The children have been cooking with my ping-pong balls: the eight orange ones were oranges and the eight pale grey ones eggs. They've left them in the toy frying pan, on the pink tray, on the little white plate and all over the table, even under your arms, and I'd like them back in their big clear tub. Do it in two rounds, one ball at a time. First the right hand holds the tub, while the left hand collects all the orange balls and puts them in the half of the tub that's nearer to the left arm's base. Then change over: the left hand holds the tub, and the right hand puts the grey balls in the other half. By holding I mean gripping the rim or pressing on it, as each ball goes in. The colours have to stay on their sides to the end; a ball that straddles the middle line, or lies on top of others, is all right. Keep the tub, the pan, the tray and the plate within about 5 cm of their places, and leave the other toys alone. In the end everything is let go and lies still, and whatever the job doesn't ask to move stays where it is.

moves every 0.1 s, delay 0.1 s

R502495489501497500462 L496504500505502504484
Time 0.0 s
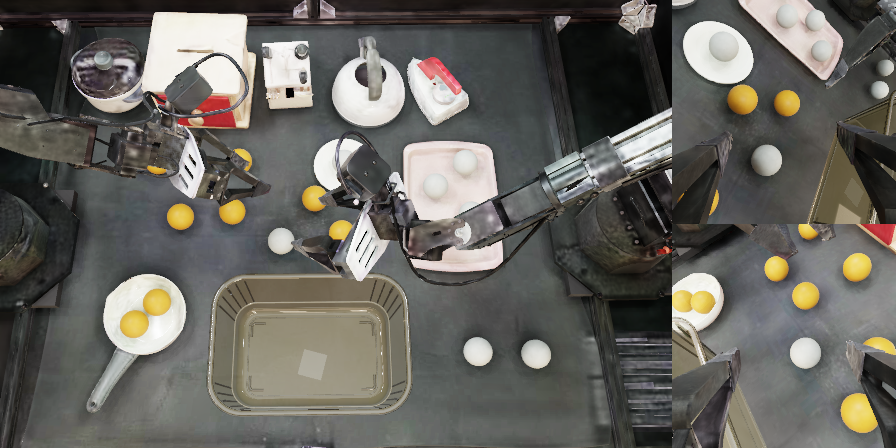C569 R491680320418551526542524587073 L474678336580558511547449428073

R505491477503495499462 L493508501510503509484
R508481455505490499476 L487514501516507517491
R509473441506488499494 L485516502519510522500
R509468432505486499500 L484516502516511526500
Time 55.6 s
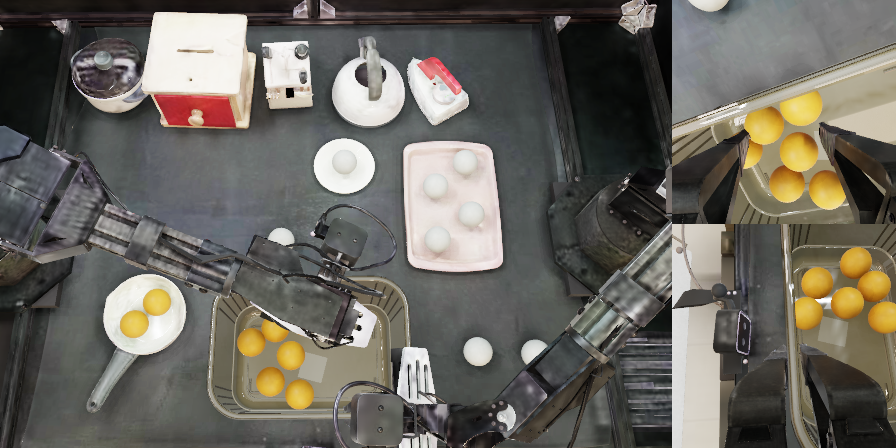C569 R504686259429570505498492600007 L487693292483596522591523467048

L447455487491516499509
L437463494489516499509
L429481501488516499505
L424495506488516499500
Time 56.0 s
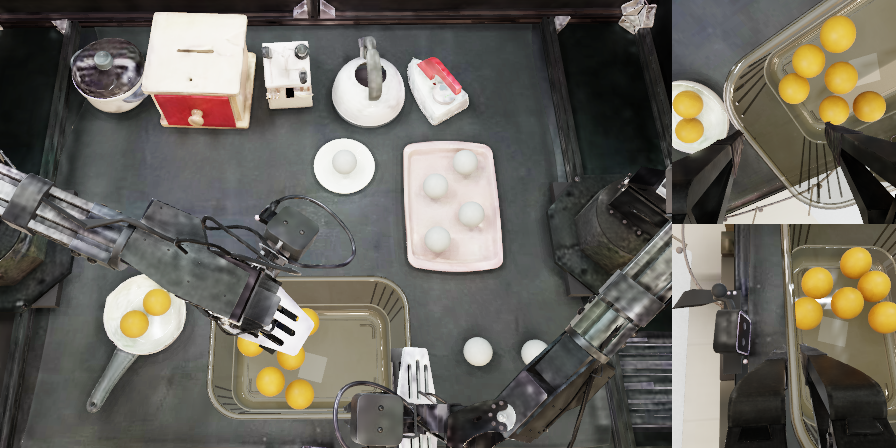C569 R504686259429570505498492600007 L469675288491599513584515448056

L425519509488516501500
L428536509489516503500
L436552509490514505500
L442561510491512506500
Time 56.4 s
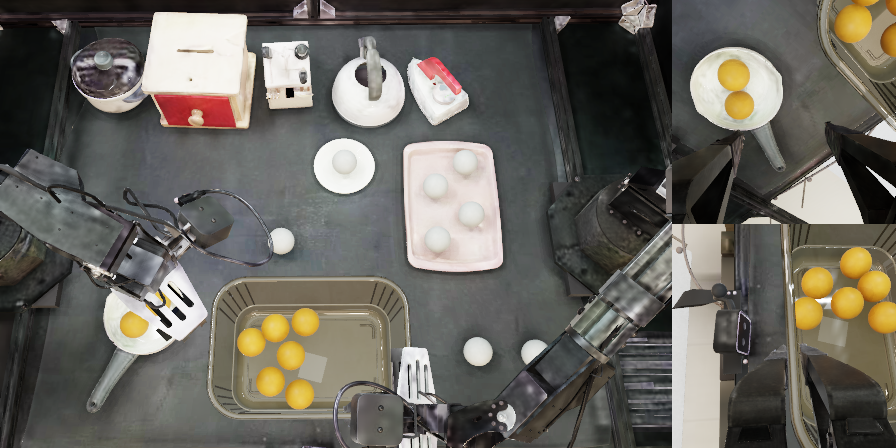C569 R504686259429570505498492600007 L445678291495600499572503430056

L456560507494509506500
L467555506496505506500
L480537504498502505500
L488522503500500504500
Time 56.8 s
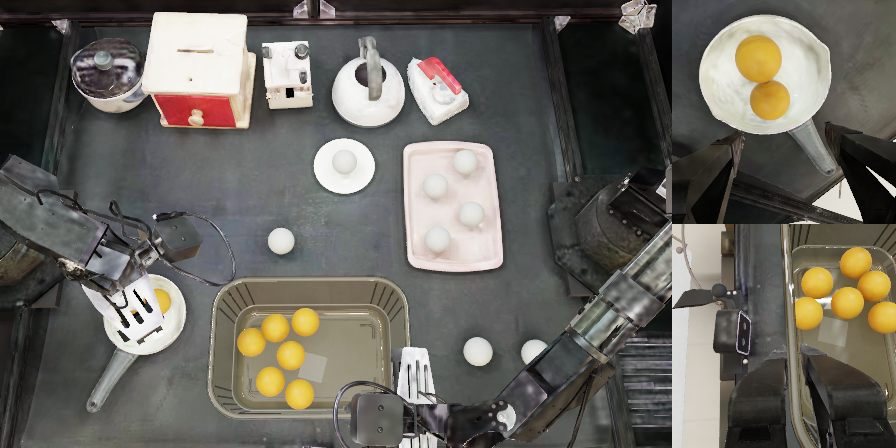C569 R504686259429570505498492600007 L431694292492599492562498422056

L493514503501499504500
L494512502501499504500
L493511502502499505500
L493511502502499505500
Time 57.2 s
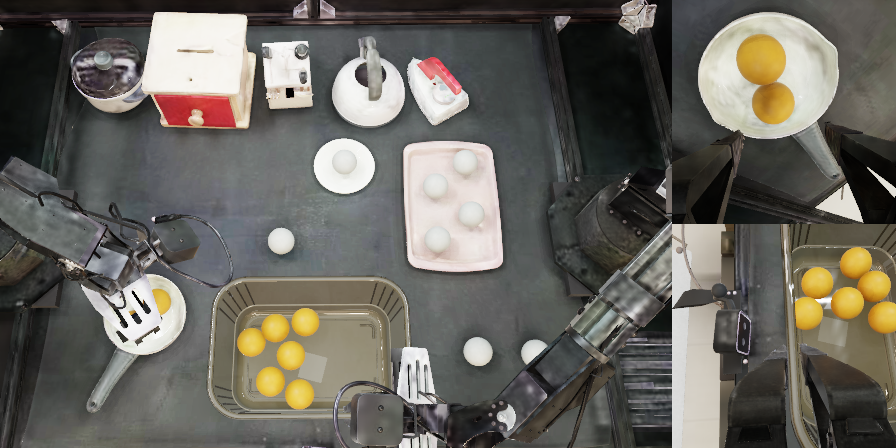C569 R504686259429570505498492600007 L430696292492599491562498422056

L495508502501500503500
L496505501
L498503501
hold
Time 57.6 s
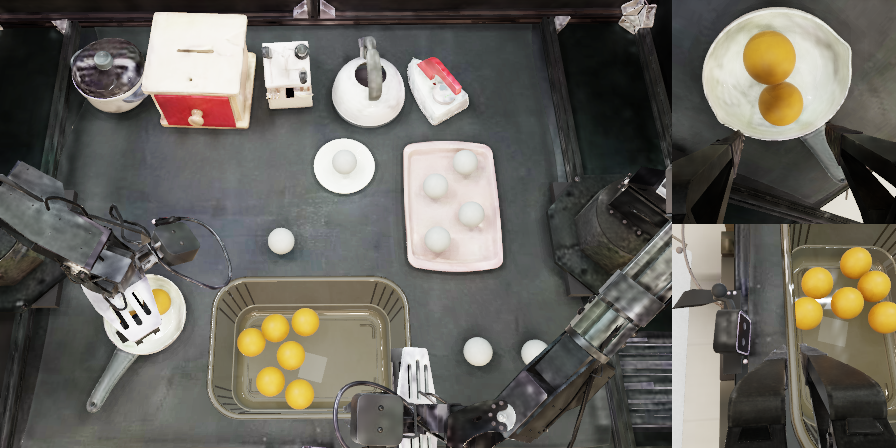C569 R504686259429570505498492600007 L429699292489599492563501422056

hold
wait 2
L500514500
L499529500
L499534499
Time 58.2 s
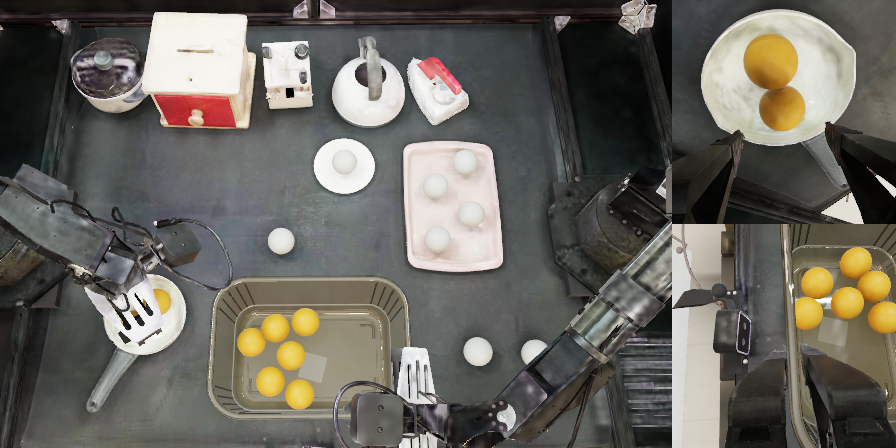C569 R504686259429570505498492600007 L429702293489599492563501422056

L497531498
L498519498
L498508498
L498502498
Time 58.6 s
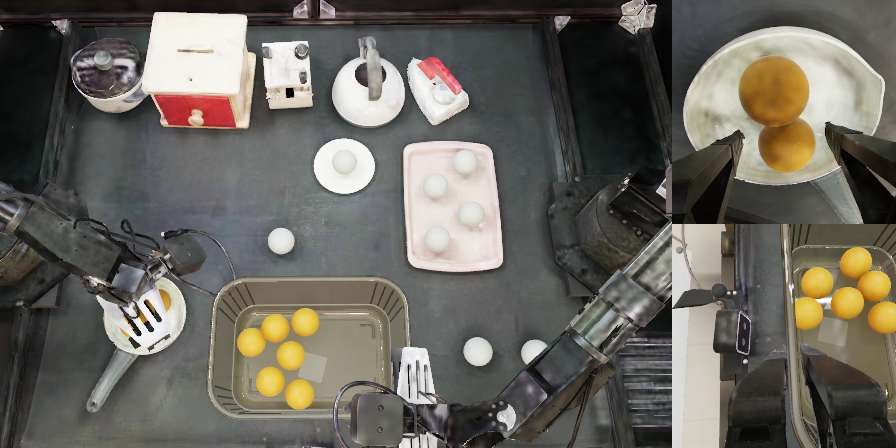C569 R504686259429570505498492600007 L429711293489599492564501423056

L498501498
L498500498
L499500498
L499500499500500500465
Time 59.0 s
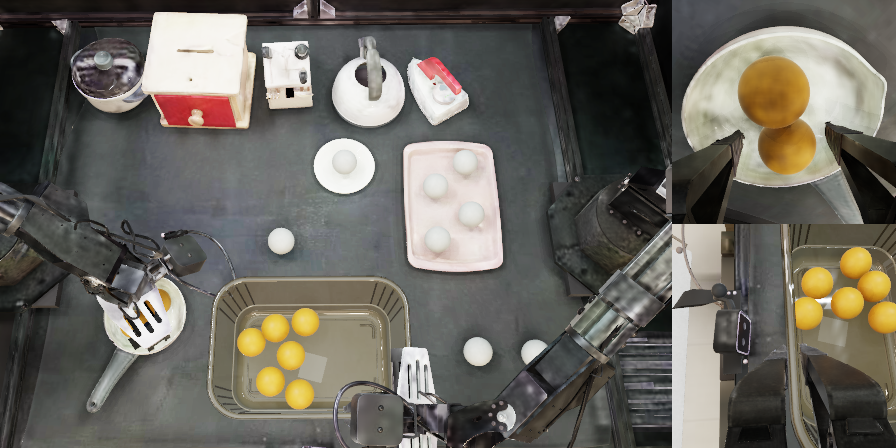C569 R504686259429570505498492600007 L428711292489599492563501423056

L499500500500500500465
L501485501500500500468
L503471502500500500480
L516451499499502500480
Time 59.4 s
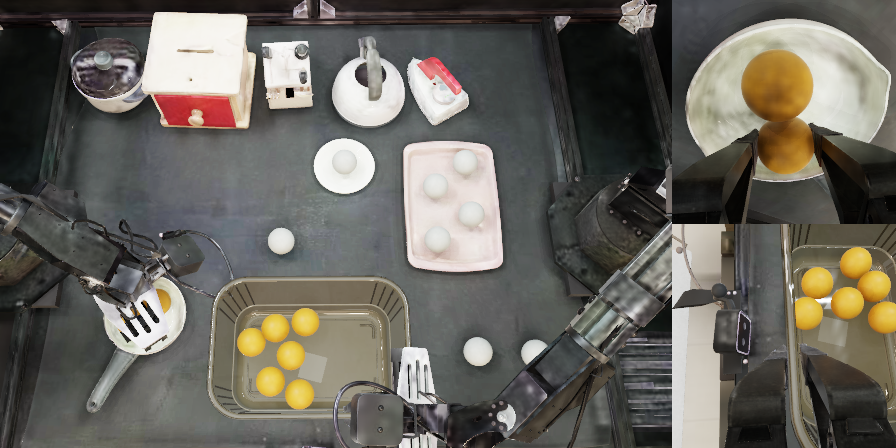C569 R504686259429570505498492600007 L427709293488599492563502422033

L529438496499503499480
L544435491498505500490
L553437486497508500490
L561443483497509501490
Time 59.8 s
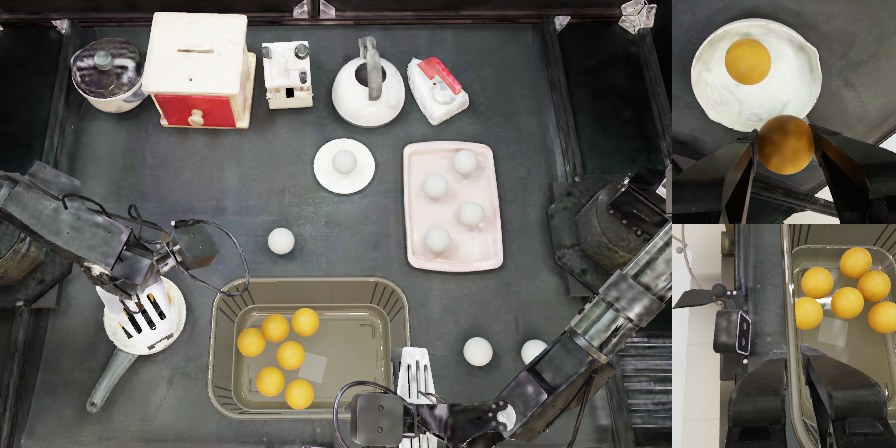C569 R504686259429570505498492600007 L437690290486599492557501418033

L564448481497510501490
L568467480497510501490
L571484480497510501490
L557515481498510501490
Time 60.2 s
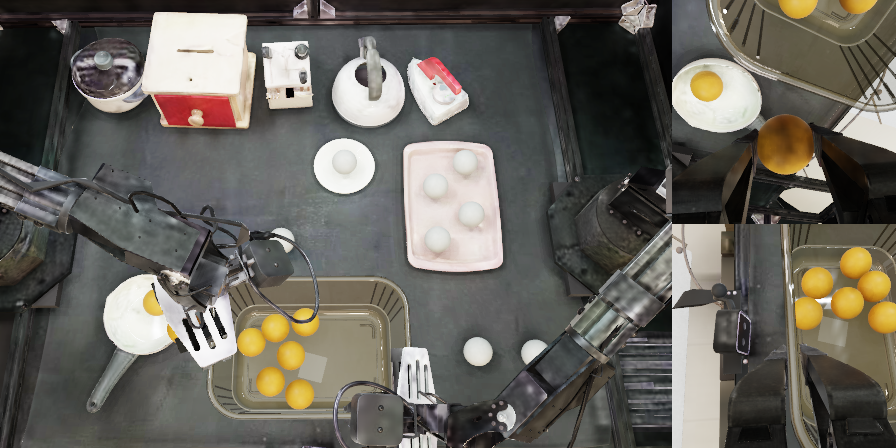C569 R504686259429570505498492600007 L458677283481598491544501410033

L542538484498511501490
L521551487498509500490
L507553488498508499490
L500542491498505498490
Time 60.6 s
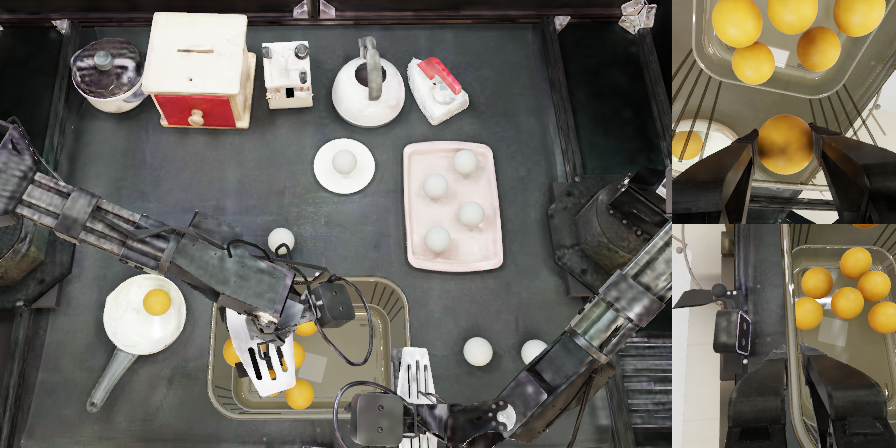C569 R504686259429570505498492600007 L470692279477597492532500405033

L498532494499503499490
L500515497
L501504498
L502498499
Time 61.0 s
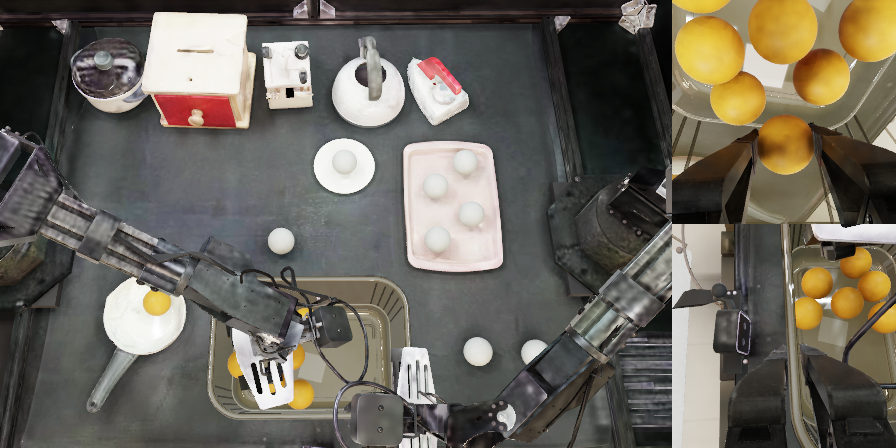C569 R504686259429570505498492600007 L470704277476597492529500404033

L501496499
L501496499
L501496499
L501496500
L501496500
L501496500
L501496500
L501497500
L501498500
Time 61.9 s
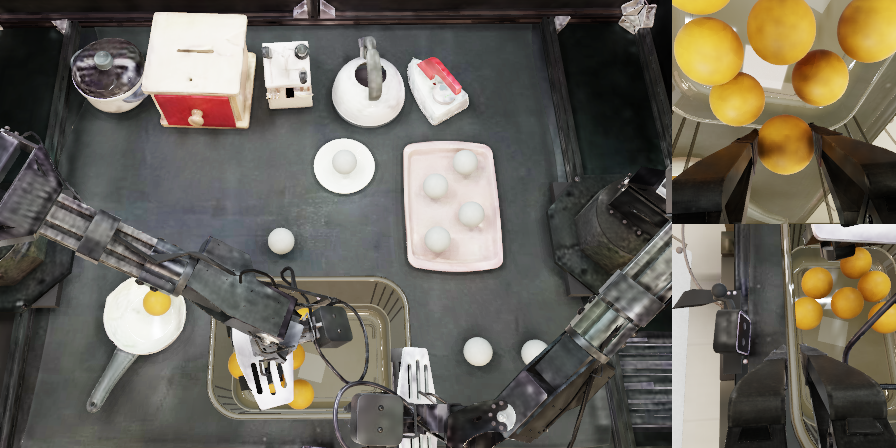C569 R504686259429570505498492600007 L470703276477597492529499404033

hold
hold
L500499500500500500517
L500500500500500500517
